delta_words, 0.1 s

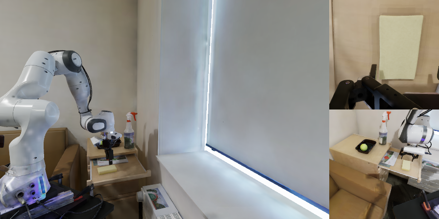R -359 510 1171, 2 100 2, -48 -1 88, 89. Camera 533, 0 13 99, 100 -2 0

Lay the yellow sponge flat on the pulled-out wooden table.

R left 11 up 43 near 14 tipnear 1 cw 1 tipleft 1 close 1
